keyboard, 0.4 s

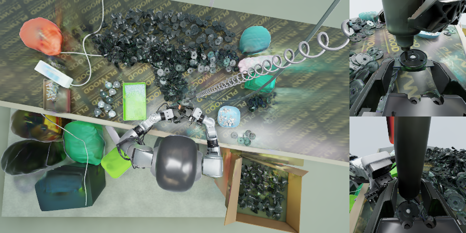R 37 710 90, -88 6 46, 47 11 88, 35. L 40 773 76, 94 23 23, 24 1 -97, 60. Camera 851, 0 100 6, 100 0 0

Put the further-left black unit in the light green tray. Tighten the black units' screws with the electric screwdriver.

R> x35 L> d1 r2 l1 x41
